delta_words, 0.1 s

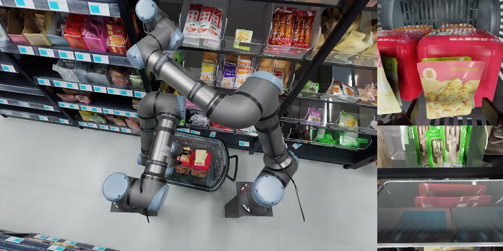R -123 684 899, 10 75 65, -99 -1 16, 82. L -55 1423 531, 22 94 24, -96 16 23, 88. Camera 1775, -1 88 47, 100 1 0

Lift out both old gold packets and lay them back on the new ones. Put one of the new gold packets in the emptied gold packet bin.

R down 6 away 2 close 1 L right 1 down 5 near 1
